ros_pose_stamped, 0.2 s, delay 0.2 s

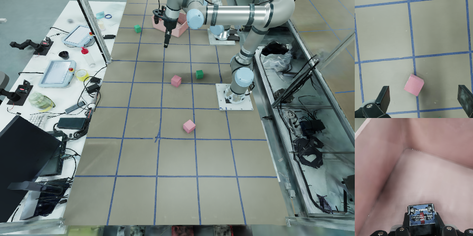R 540 -505 29, 50 -7 -86, -14 -99 0, 34. L 512 218 350, 21 1 -98, -7 -100 -2, 88. Camera 459 1128 1013, -2 -49 -87, -100 0 3
right_pose: {position: {x: 0.5402, y: -0.5052, z: 0.0289}, orientation: {x: 0.962, y: -0.068, z: 0.262, w: 0.019}}
right_gripper: {position: 0.0338}
left_pose: {position: {x: 0.5119, y: 0.2183, z: 0.3495}, orientation: {x: -0.994, y: 0.037, z: -0.104, w: 0.007}}
left_gripper: {position: 0.0876}

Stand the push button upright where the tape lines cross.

right_pose: {position: {x: 0.5412, y: -0.5043, z: 0.0440}, orientation: {x: 0.963, y: -0.069, z: 0.261, w: 0.019}}
right_gripper: {position: 0.0001}
